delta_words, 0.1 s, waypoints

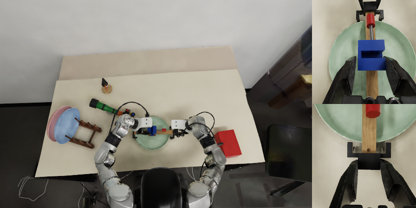R 126 982 298, -47 88 -1, -1 0 100, 32. L -19 948 300, 66 75 1, 1 1 -100, 41. Camera 1023, 1 90 43, 100 -1 0

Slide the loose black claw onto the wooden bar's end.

R left 2 up 1 near 1 tipleft 1 close 32 L right 1 tipaway 1 tipright 1 close 41
